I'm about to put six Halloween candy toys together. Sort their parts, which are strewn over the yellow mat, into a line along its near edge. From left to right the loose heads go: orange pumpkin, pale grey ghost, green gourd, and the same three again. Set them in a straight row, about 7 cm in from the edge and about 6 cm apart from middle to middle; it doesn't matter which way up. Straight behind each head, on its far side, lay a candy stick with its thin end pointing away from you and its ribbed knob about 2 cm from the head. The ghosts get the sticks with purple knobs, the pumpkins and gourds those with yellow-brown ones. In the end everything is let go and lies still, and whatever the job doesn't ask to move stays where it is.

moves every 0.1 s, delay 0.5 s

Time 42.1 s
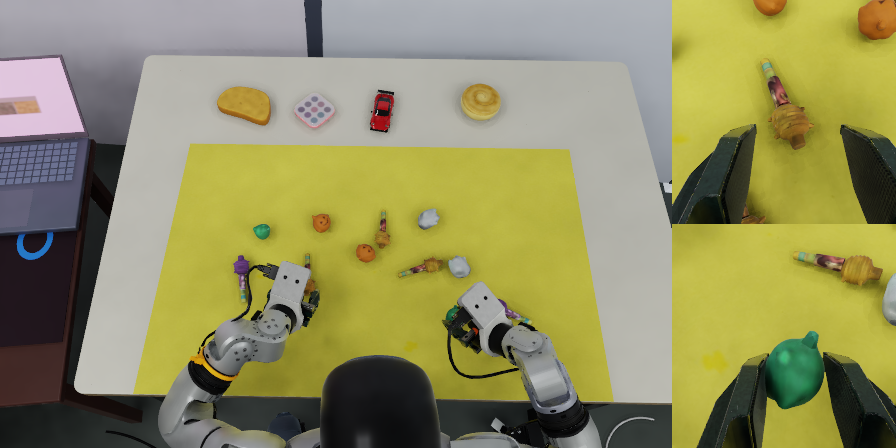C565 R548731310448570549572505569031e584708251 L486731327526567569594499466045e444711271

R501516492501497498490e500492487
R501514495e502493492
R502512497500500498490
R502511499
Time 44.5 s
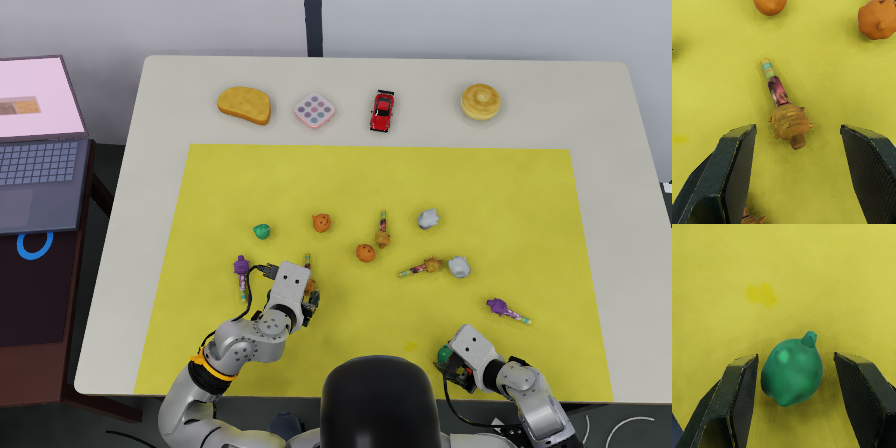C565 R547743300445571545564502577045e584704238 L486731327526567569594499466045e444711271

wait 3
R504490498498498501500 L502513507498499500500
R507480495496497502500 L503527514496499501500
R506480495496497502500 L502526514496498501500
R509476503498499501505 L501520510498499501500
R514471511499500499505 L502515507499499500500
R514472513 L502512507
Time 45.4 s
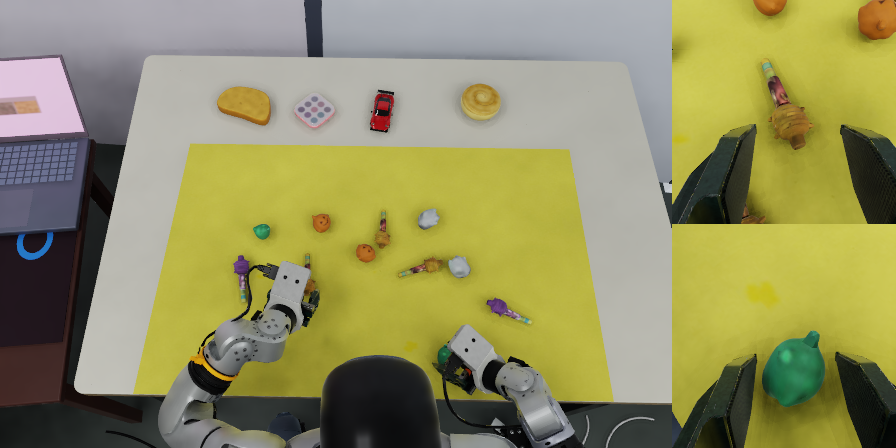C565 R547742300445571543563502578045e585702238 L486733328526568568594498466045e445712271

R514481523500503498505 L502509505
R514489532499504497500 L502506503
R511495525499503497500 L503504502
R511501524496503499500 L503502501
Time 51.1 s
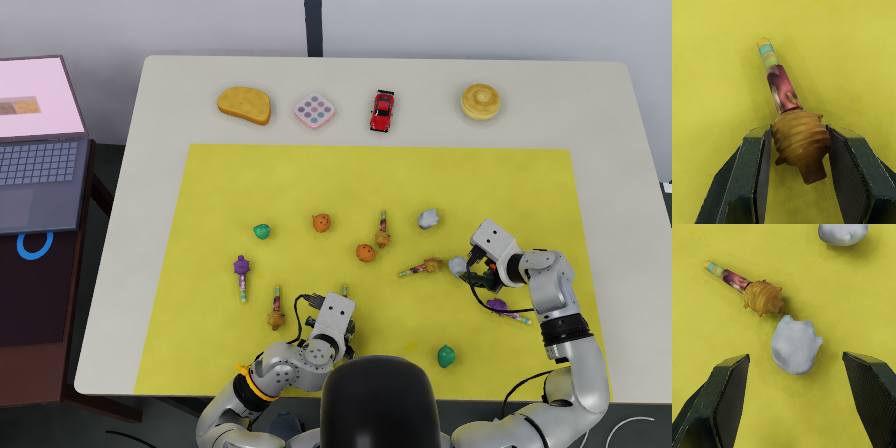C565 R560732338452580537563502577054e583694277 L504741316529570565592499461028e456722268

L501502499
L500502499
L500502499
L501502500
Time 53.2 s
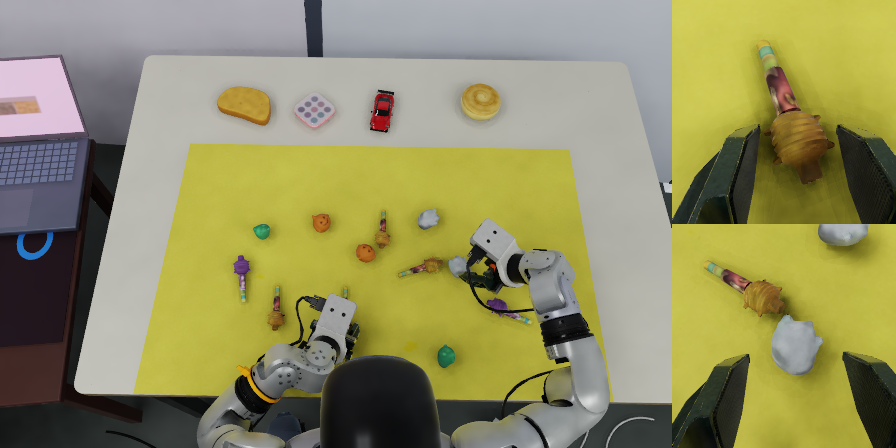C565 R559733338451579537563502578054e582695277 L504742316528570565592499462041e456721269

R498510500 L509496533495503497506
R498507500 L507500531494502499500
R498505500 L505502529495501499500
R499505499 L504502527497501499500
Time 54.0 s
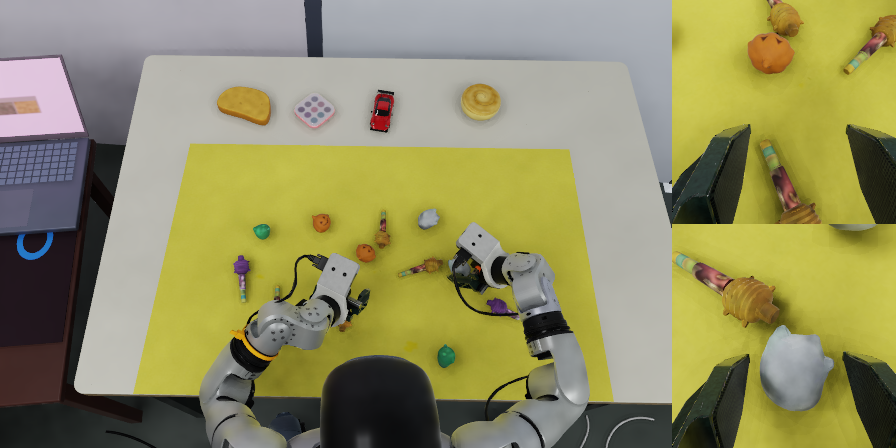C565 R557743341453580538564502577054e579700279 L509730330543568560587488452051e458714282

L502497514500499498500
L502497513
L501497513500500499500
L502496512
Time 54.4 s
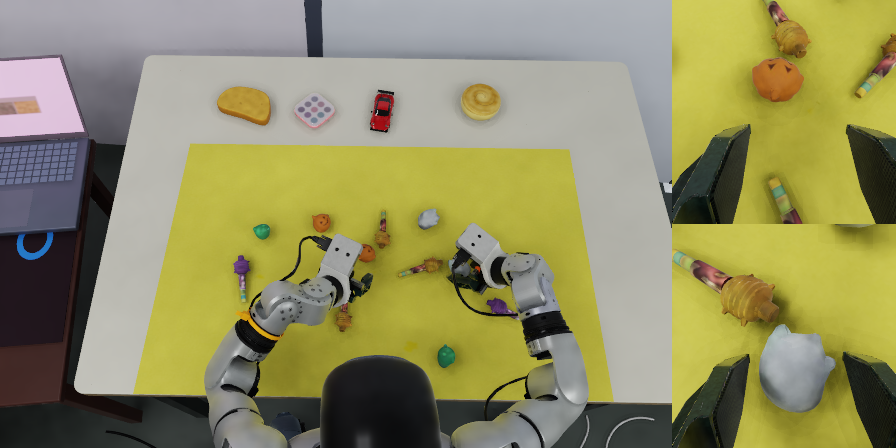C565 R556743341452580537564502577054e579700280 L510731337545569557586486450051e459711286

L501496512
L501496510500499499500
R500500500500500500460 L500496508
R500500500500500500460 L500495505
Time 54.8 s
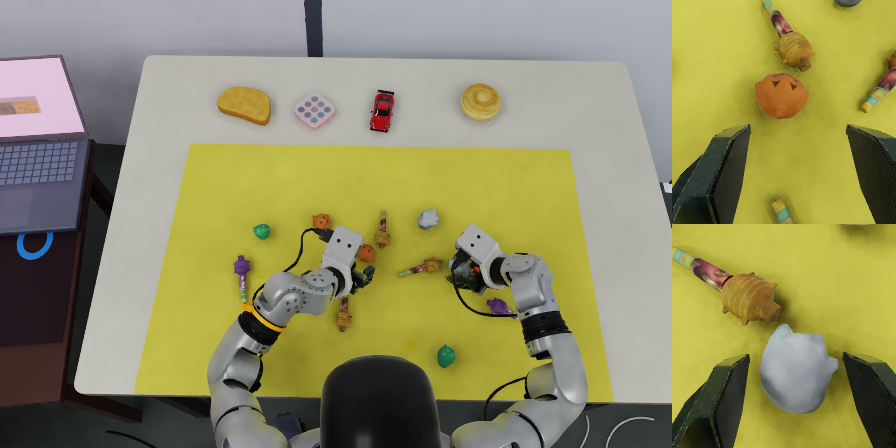C565 R556744341452580537564502577054e579700280 L511732340546569556585484450051e461709288

R499500499500500500460 L500494505
R500500499500500500472 L500494505
R500500500500500500472 L499494504
R500500500499500500472 L499496503
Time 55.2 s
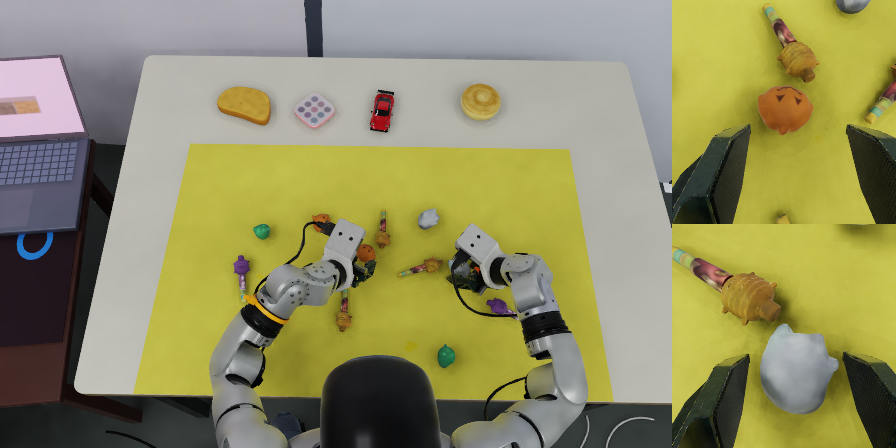C565 R556744341452580537564502577041e579700280 L512732342546570555585483450051e462707289

L500496502
L500497502
L499499501
hold
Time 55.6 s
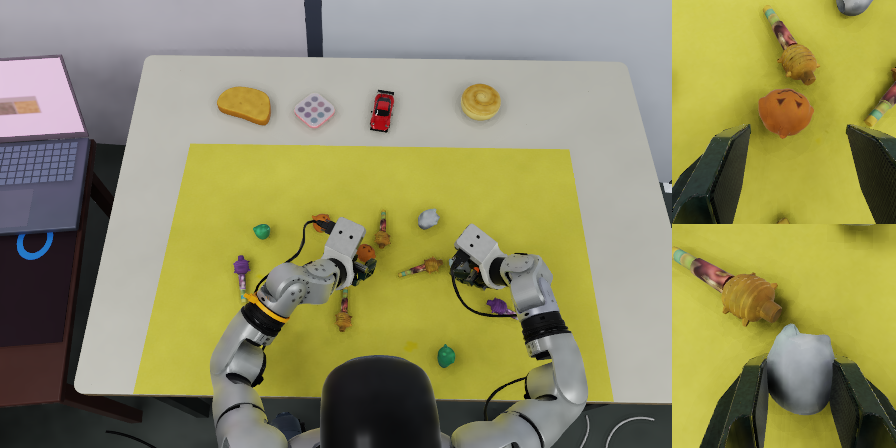C565 R556744341453580537563502577029e579700280 L512732343546570555585483450051e462707290

hold
hold
hold
R498489497500498500490
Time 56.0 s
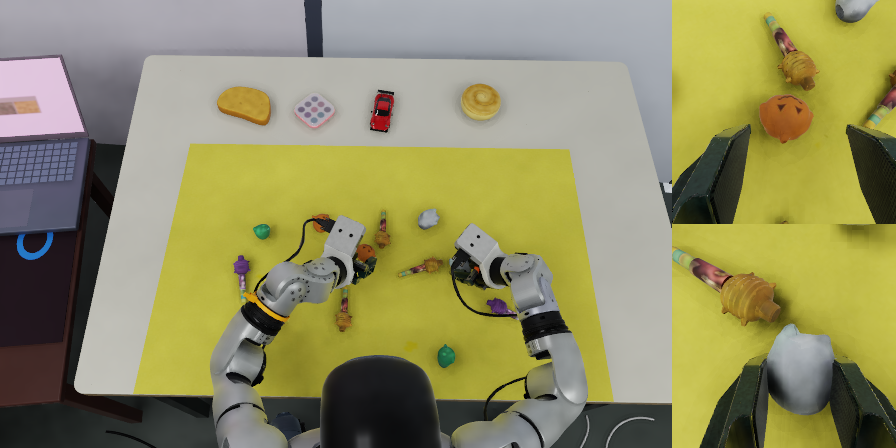C565 R556744341453580537564502577029e579700280 L512731343546569556585483450051e462707290

R497477495500495500490
R488474484501491500490
R480478474501489501490
R480486475501490502490
R479490474501490502490
R478493472501490502490
R478495470501489502490
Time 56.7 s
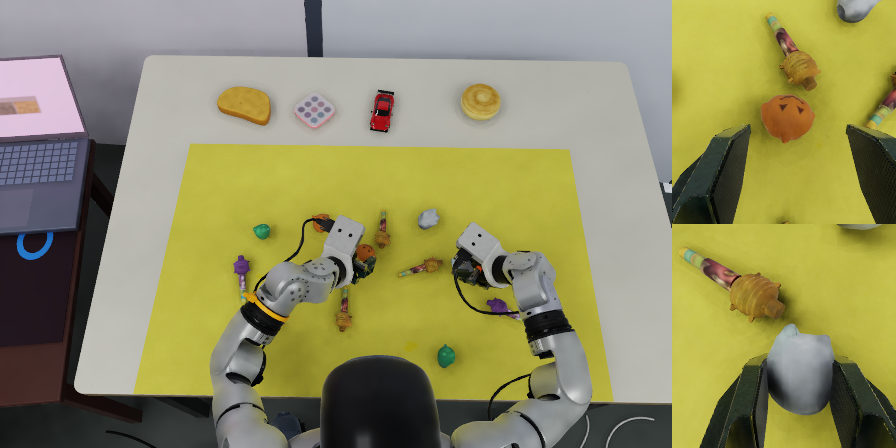C565 R556739339453581535560501580029e581698278 L512731343546569556585483451051e462707290

R477495469501489502490
R477495467501489501490
R477496467501489501490
R477497467501488501490
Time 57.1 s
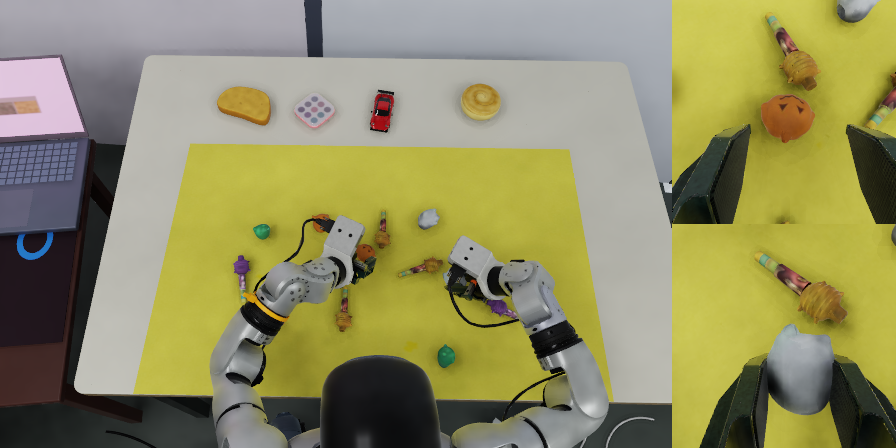C565 R549736327448581527548503587029e584697273 L512731343546569556585483451051e462707290

R477499466501488501490
R478500466501489501490
R486499478501493501490
R489503483500494501490
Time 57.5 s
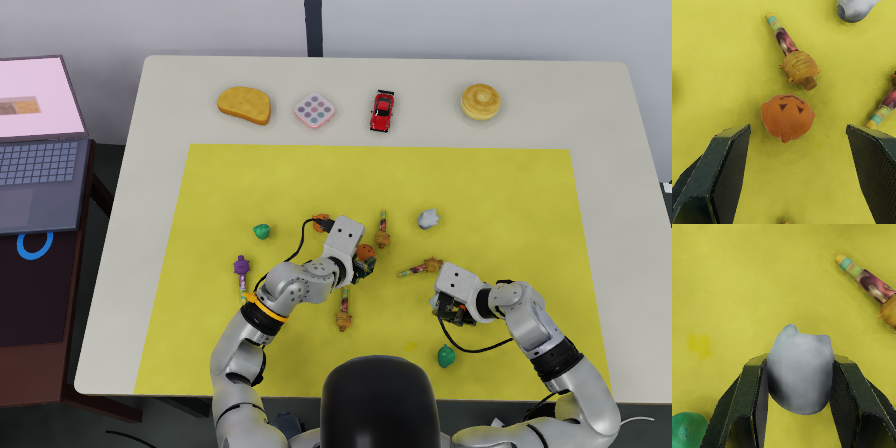C565 R542736317444581521538503592029e586697268 L512731343546569556585483451051e462707290

R490507484500494501490
R489510482499493501490
R491510484499494501490
R492508487499495501490
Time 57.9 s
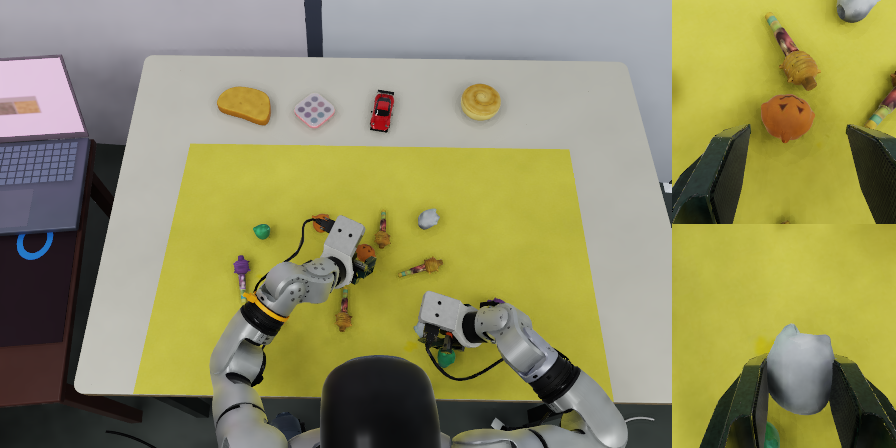C565 R536736306441580514526502597029e587697265 L512731343546569556585483451051e462707290

R495508491500497501490
R497509494
R498510496
R498510497499499500490
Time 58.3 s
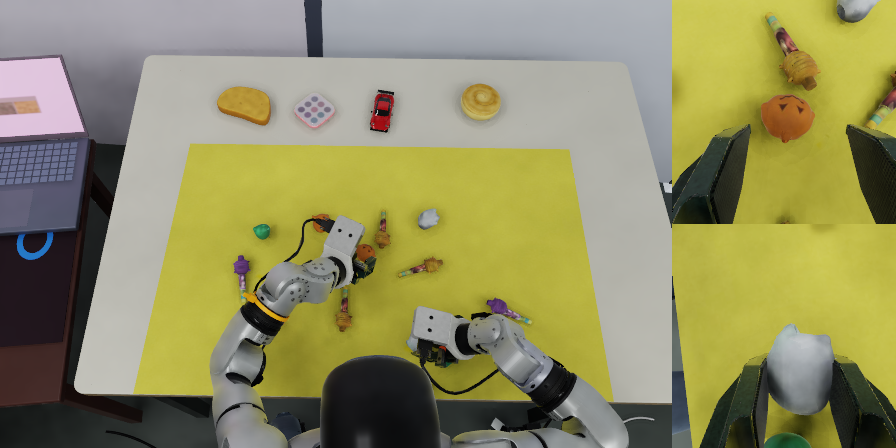C565 R533738302440579510520502598029e587698263 L512731343546569556585483451051e462707290

R499507497
R500505497
R499503498
R499503498
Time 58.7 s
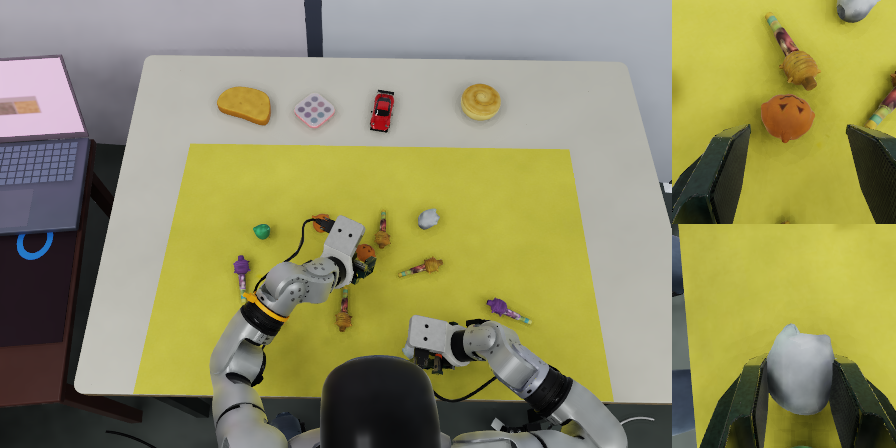C565 R531741300440579509517502598029e587699262 L512731343546569556585483451051e462707290

R499503497
R500502498
R499502498
R499502497
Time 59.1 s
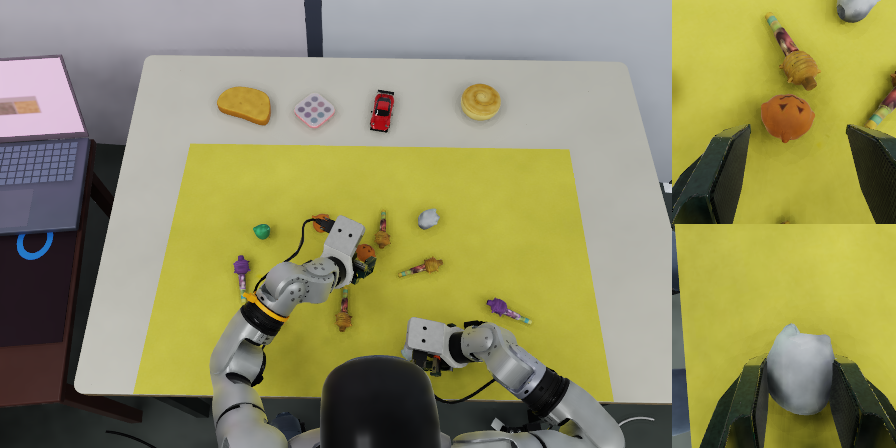C565 R532742300440580509517502599029e587699262 L512731343546569556585483451051e462707290

R499502497
R500502498
R500501499500500500519
R500501499500500500519
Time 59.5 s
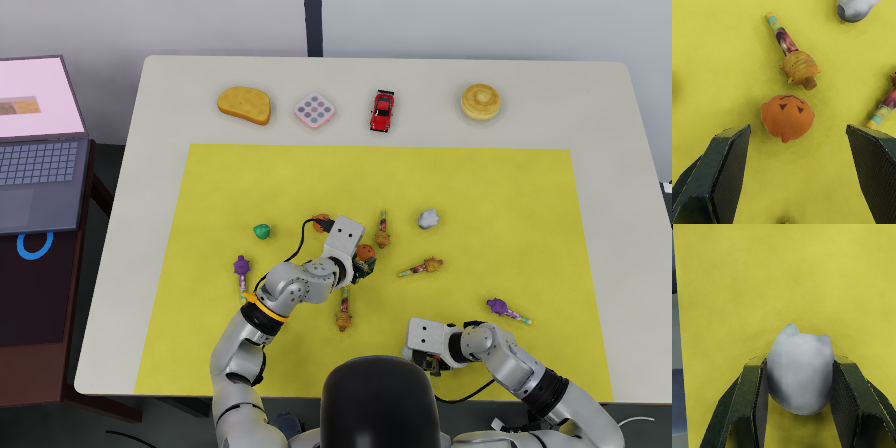C565 R532743300440580509517502599029e587700262 L512731343546569556585483451051e462707290

R500501499500500500515
hold
hold
hold
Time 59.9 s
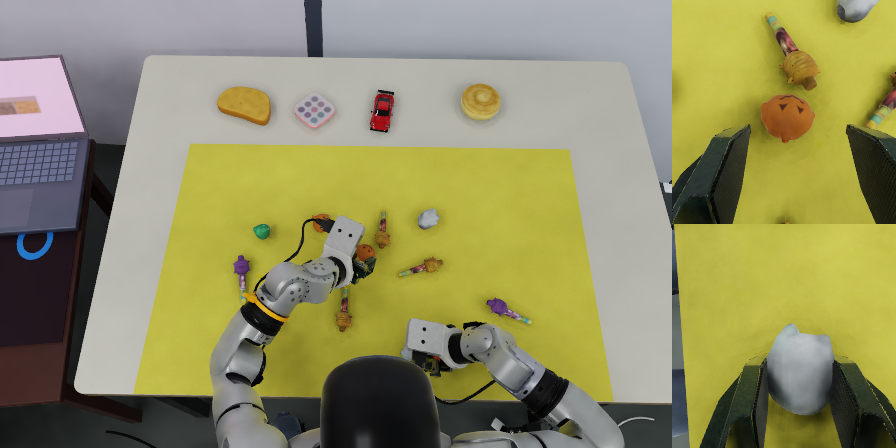C565 R531743299440579508517503599038e587700262 L512731343546569556585483451051e462707290

hold
hold
hold
hold
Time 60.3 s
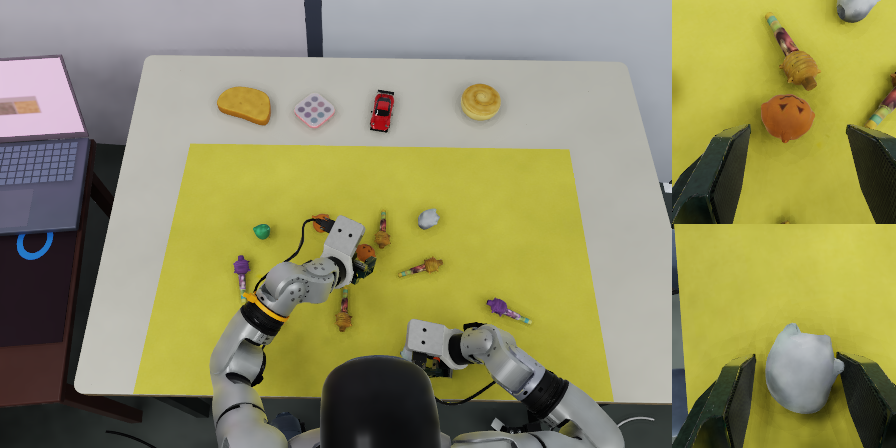C565 R531744299440579508517503599046e587699262 L512731343546569556585483451051e462707290

hold
R504488499499500499500 L505513507500499501500
R508476499498501498500 L509525513499498501500
R507478499498502498500 L506523512499498502500
R513478503498504496500 L504517509
R522476507497505493500 L504513507
R526474509497506491500 L505512506
R529481514497508491500 L503508505
R534489518498510490500 L503505503
R532493518499510490500 L502502502
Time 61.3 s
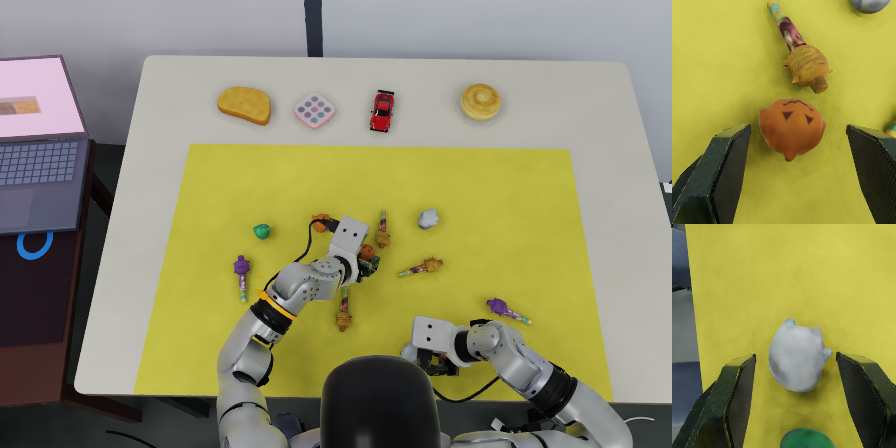C565 R534737299443582508519504598046e588695263 L514738346544570556586483453051e465708290

R534497519499510490500 L503501501
R537498520498510490500 L502500501
R540499522498511490500 L502500501
R540499522498510490500 L502500501
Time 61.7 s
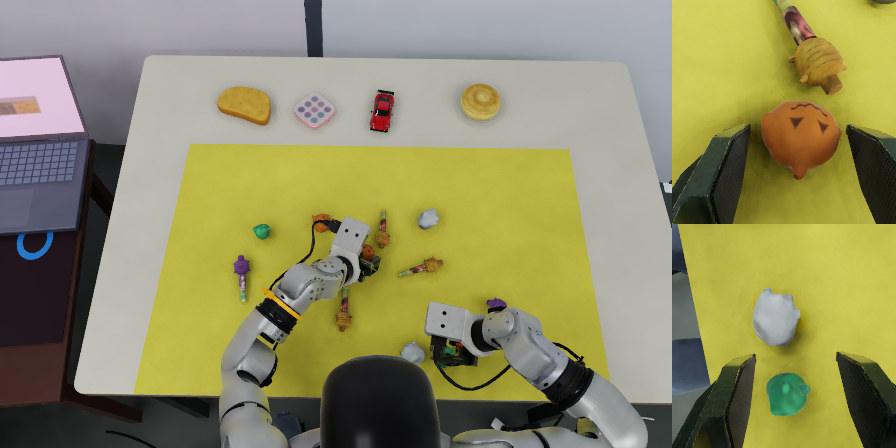C565 R544730303453588509525504597046e589688264 L514742348544570556587483453051e466708290

R538500520498510490500 L502499501
R536500518498509490500
R529500514498508492500
R523502512498506494500 L501500500500500501460
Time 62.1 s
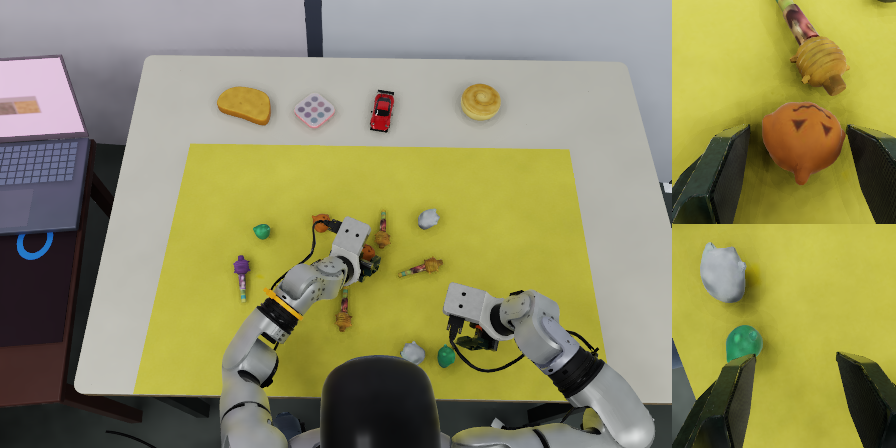C565 R557730310466593512536502593046e589684266 L515742348544570556587483453051e466708291

R519503510498505495500 L500500500500499501460
R516503509499504496500 L499500500500499500462
R514501508499504496500 L499501500499500500471
R512500507500504497500 L500501500499500500471
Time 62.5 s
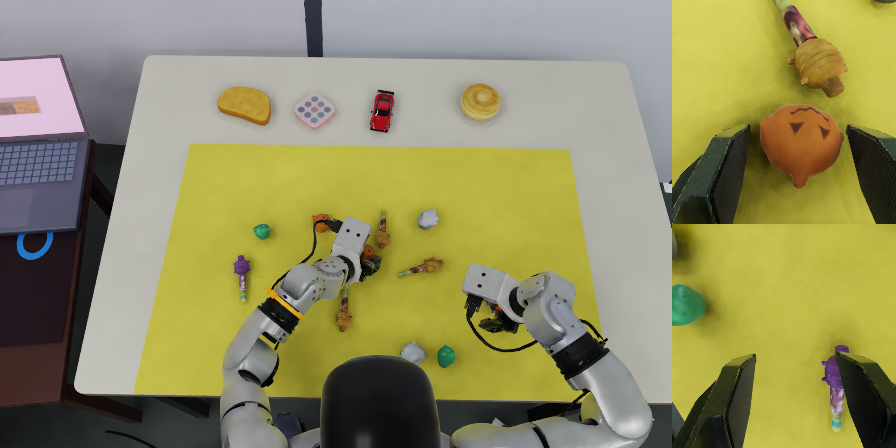C565 R567730316477597511544500590046e588683269 L515742348544570556586484452045e467708291

R511499508500503497500 L499501500499500500471
R511499507500503497500
R511499508500503497500
R509499506500503498500
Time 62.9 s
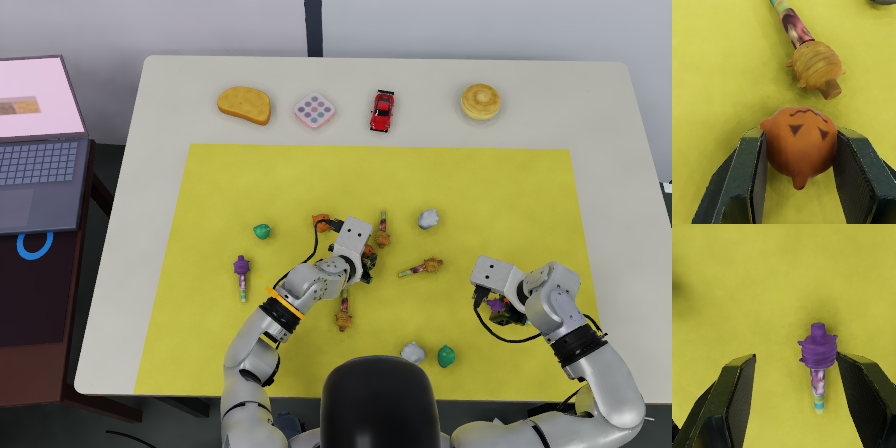C565 R571732317481598509546501589046e588684271 L515742348544570556587484452030e467708291

R506497505
R504496504e500494501
R503496504
R502496503
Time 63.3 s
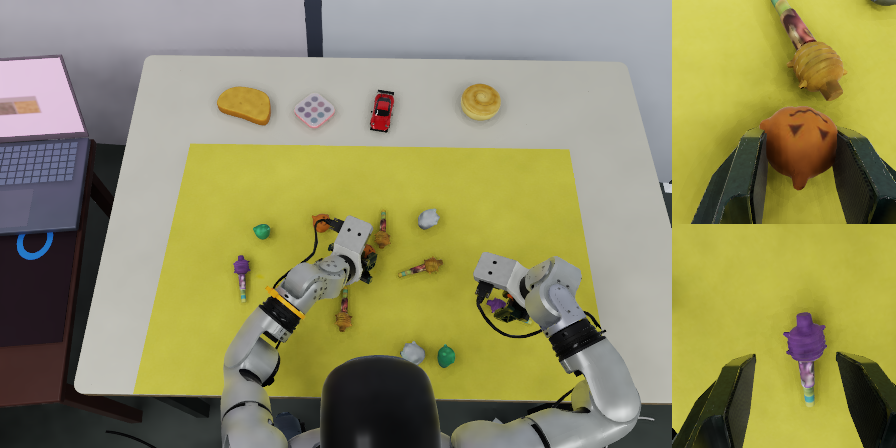C565 R574734319485599507548501588046e587684273 L515742348544570556587484453029e467707291

R502497503
R502496503
R501496503
R500498502
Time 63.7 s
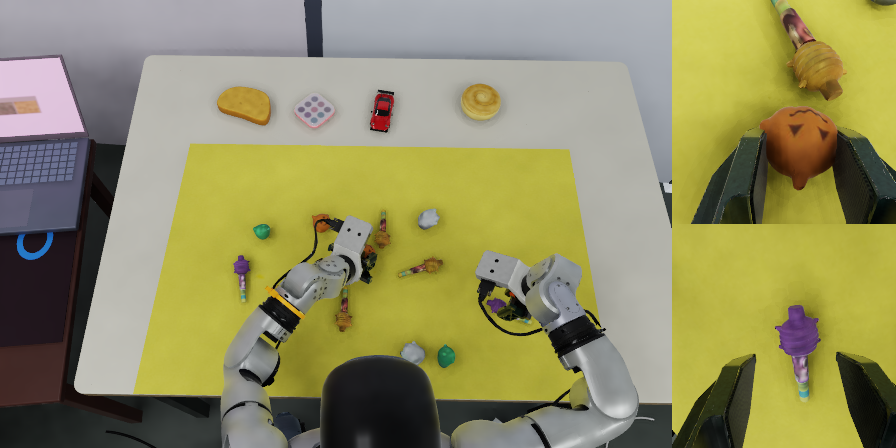C565 R574734319486599507548501588046e587684273 L515742348544570556587484453029e467707291

hold
hold
hold
hold
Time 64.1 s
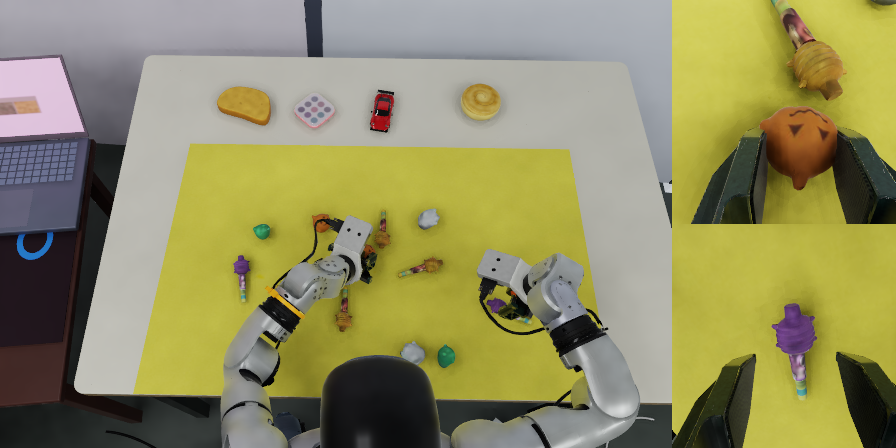C565 R575733320486599507549501587046e587684274 L515742348544570556586484452029e467707291

L500488495501503500490
L501475490501506500490
L505474477501510499490
L508479465500512498490
L508485461500512497490
L508490459501513497490
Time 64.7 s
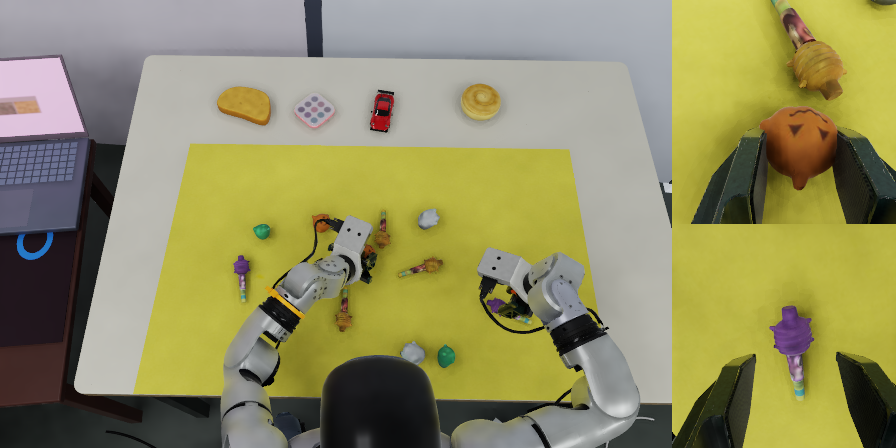C565 R575733320485599508550500587046e587683274 L515742348543571555586485452029e466707291

L508493459501513497490
L508495457501513498490
L507494469501509498490
L506495469501509497490
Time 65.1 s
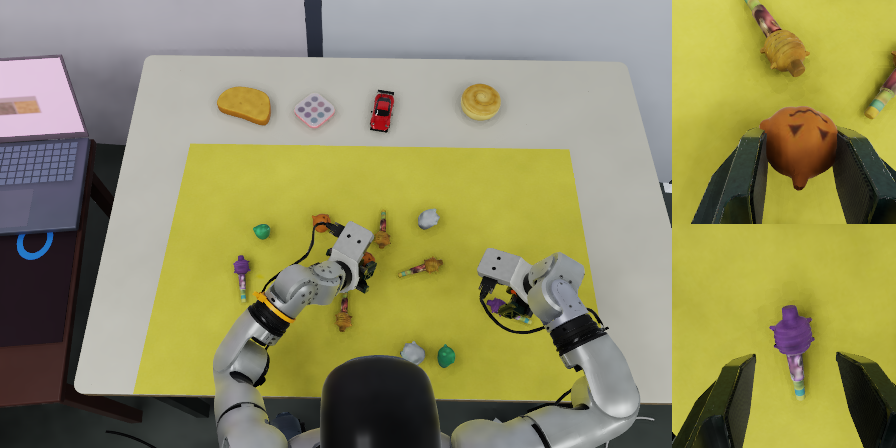C565 R575733320485599508550500587046e587683274 L515735336551571549579485440029e461708288

L505497465501510497490
L505498458501512497490
L506497469501509498490
L505501471500509498490
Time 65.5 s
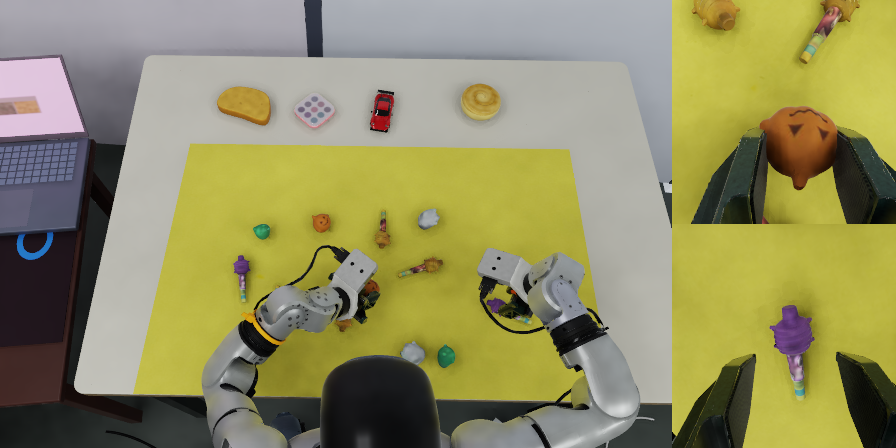C565 R575733320485599508550500587046e587683274 L517734324557570542571484431029e458711284

L505506472499508499490
L504507471499508499490
L504505476500506499490
L503505480500505499490
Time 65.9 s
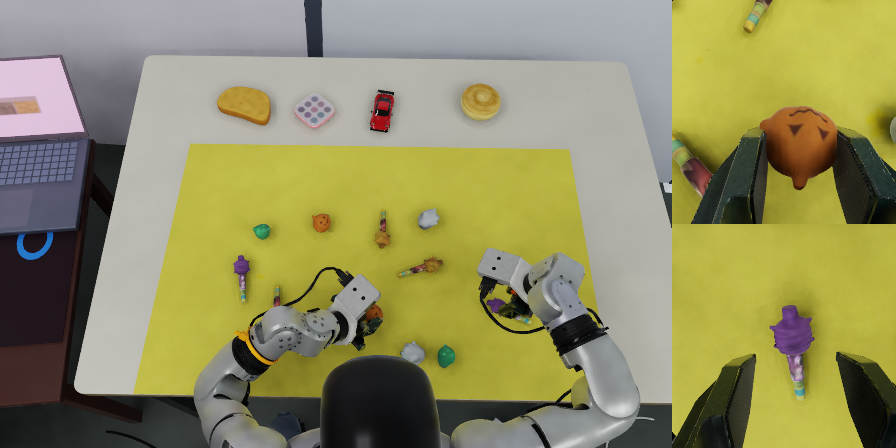C565 R575733320485599508550500587046e587683274 L518734313563569537562484423029e455714280

L502503488500503499490e496499497
L502505493500502500490e496499498
L503507495
L504507495499502499490
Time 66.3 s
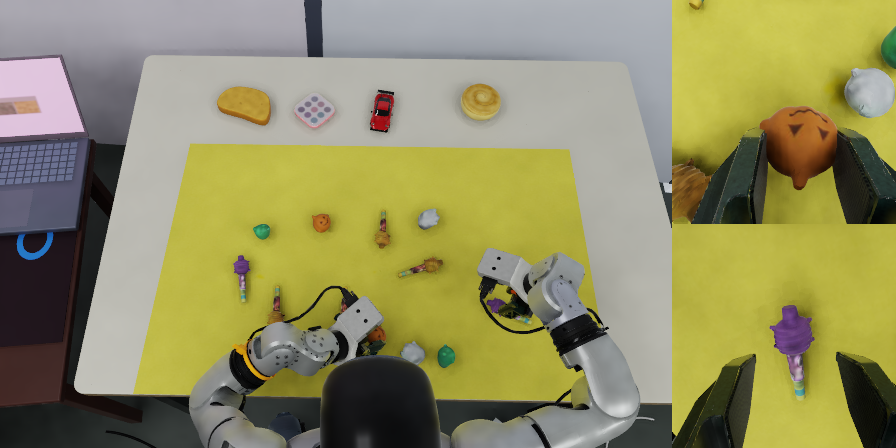C565 R575733320485599508550500587046e587683274 L519736303566569530554483418029e453715277

L503508495
L502507496
L501506498
L501504498499500500490
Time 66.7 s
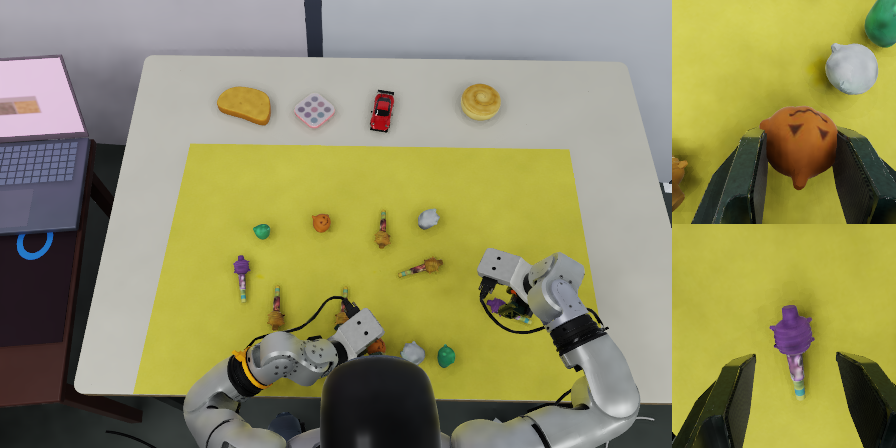C565 R575733320485599508550500587046e587683274 L519738301566570528552485416029e452715276

L501503498
L502503498
L502502498
L502502499
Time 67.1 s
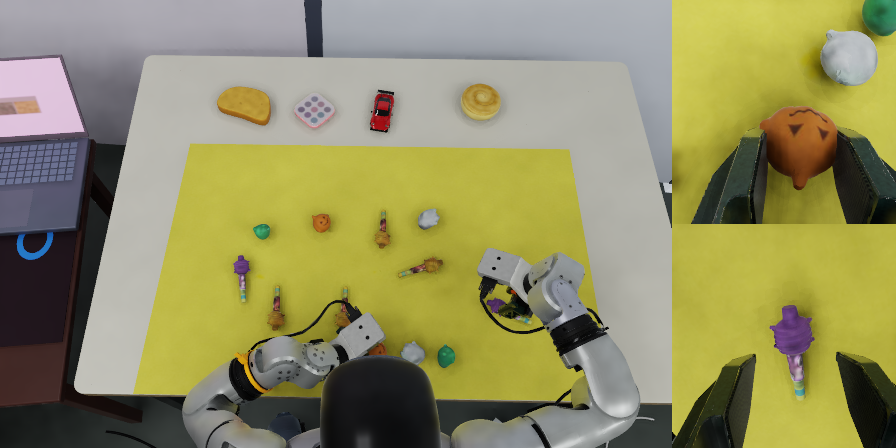C565 R575733320485599508550500587046e587683274 L519740300566570527551484415029e452716275

L502501498
L502501499
L502501499
L502501498
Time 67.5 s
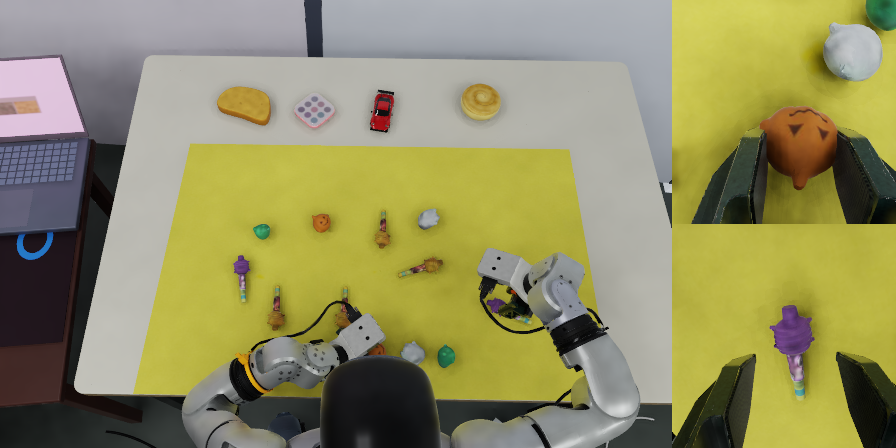C565 R575733320485599508550500587046e587683274 L519741300566571527551485415029e452716275

L502501499499499499516
L501500499500500499516
L501500499500500499513
hold
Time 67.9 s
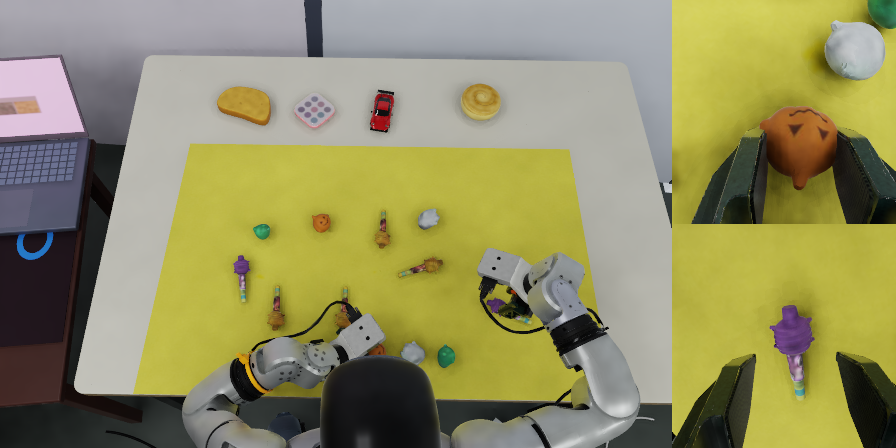C565 R575733320485599508550500587046e587683274 L519741300566570527551484415029e452716275

hold
hold
hold
hold
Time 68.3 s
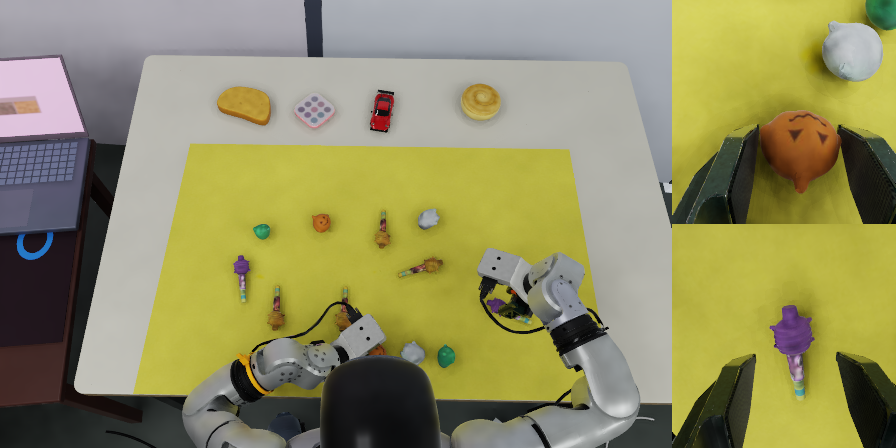C565 R575733320485599508550500587046e587683274 L520742300566570527551483416043e452716274

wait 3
R500513500 L495489499500499500500
R500527500499499500500 L491478497501497499500
R499530500 L485469501501496497500
R498526500 L483465506502495496500
R500515500 L488476506502496497500
R500509499 L490484515502495498508
R500506499 L487490528502492500508
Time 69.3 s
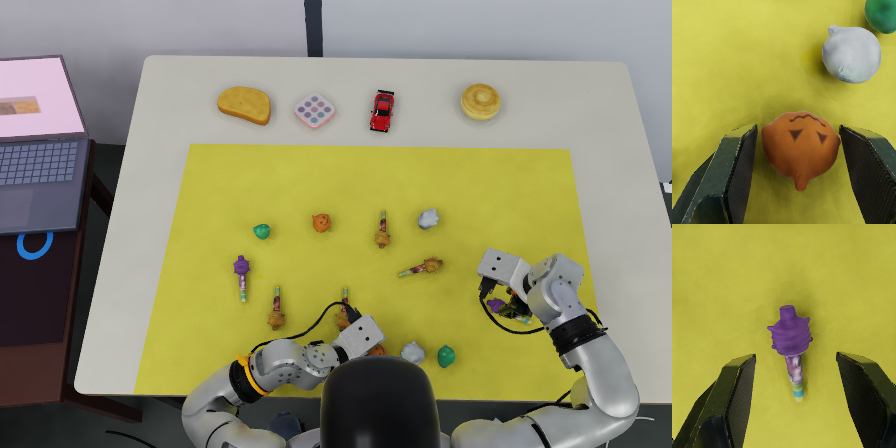C565 R575738320485599507550501587046e586685274 L518737300567569529553484417043e450715274

R499506499 L483491535502489501500
R499505499 L483494538502488501500
R500504499 L483497540501488501500
R500504498 L483498542501488502500
